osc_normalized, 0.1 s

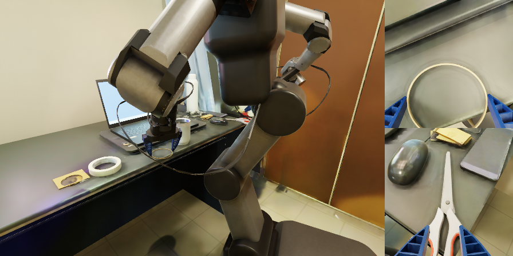R 43 -439 67, 73 20 -65, 26 -97 0, 31. L 241 118 13, 21 -16 -96, -61 -79 0, 83. Camera -188 720 378, 42 -84 -35, -90 -44 0

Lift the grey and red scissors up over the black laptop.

[0.000, 0.000, 0.000, 0.000, 0.000, 0.000, 0.38, -0.017, -0.003, 0.030, 0.001, 0.015, -0.010, -0.41]
